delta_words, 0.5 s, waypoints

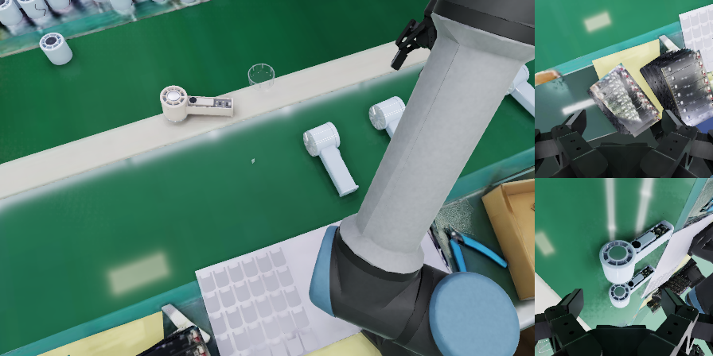R 289 669 544, -47 58 -66, 34 -57 -75, 85. L -299 456 -38, 2 100 0, 100 -2 3, 85. Camera 767, 0 91 41, 100 0 0

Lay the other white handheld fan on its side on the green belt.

R right 11 up 29 away 21 tipaway 0 open 1 L right 0
